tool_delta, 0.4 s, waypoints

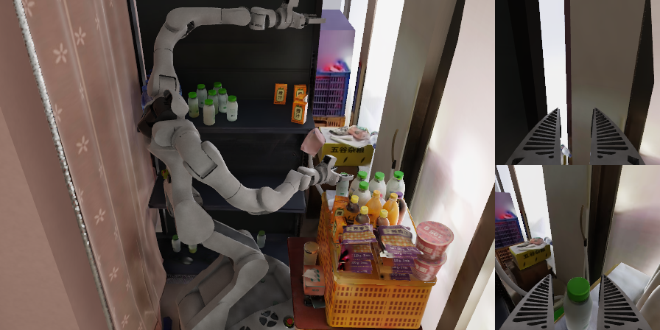R 461 1214 1705, 67 39 63, 69 -1 -73, 84. L 326 575 2033, 84 16 52, 53 0 -85, 58. Camera 1661, 0 56 83, 100 0 0

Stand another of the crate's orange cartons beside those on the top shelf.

R451507338478504512502 L500500500500500500501
